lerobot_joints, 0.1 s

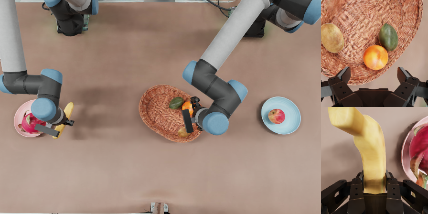R joints -181 -61 97 -122 -101 17, 609 -449 88, -6 -20 -98, -30 -93 21, 32. L joints -217 -52 73 -96 -109 40, 563 173 143, -39 -11 -91, -88 -25 41, 85. Camera 824 33 1084, -29 -1 -96, -3 100 -1
{"right_j1.pos": -180.7, "right_j2.pos": -61.4, "right_j3.pos": 96.8, "right_j4.pos": -121.6, "right_j5.pos": -101.5, "right_j6.pos": 17.4, "right_grip.pos": 38, "left_j1.pos": -216.6, "left_j2.pos": -52.0, "left_j3.pos": 73.1, "left_j4.pos": -95.9, "left_j5.pos": -108.9, "left_j6.pos": 39.7, "left_grip.pos": 100}

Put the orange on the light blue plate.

{"right_j1.pos": -180.8, "right_j2.pos": -60.8, "right_j3.pos": 97.4, "right_j4.pos": -122.9, "right_j5.pos": -101.5, "right_j6.pos": 17.2, "right_grip.pos": 0, "left_j1.pos": -216.9, "left_j2.pos": -52.1, "left_j3.pos": 74.8, "left_j4.pos": -97.6, "left_j5.pos": -108.9, "left_j6.pos": 39.4, "left_grip.pos": 100}
